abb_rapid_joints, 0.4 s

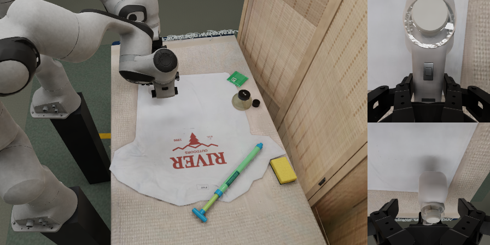R joints 24 3 8 -134 55 144 33, 437 111 206, -2 58 -82, -100 -1 1, 85. L joints -10 -4 19 -148 -14 142 69, 430 295 140, 0 -18 -98, -100 5 -1, 38. Camera 371 -687 995, 12 59 -80, 98 -19 1
T_ROB_R: MoveAbsJ [24.2,3.4,8.2,-134.0,55.4,143.6,33.0], vmax, fine, tool0;
T_ROB_R: g_MoveTo 84.9;
T_ROB_L: MoveAbsJ [-10.0,-3.9,19.1,-148.2,-14.3,142.2,68.8], vmax, fine, tool0;
T_ROB_L: g_MoveTo 38.4;

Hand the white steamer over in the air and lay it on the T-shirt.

T_ROB_R: MoveAbsJ [24.7,7.6,9.3,-130.9,60.0,145.6,29.4], vmax, fine, tool0;
T_ROB_L: MoveAbsJ [-10.9,-3.6,18.0,-145.4,-15.2,139.6,63.8], vmax, fine, tool0;
T_ROB_L: g_MoveTo 0.0;
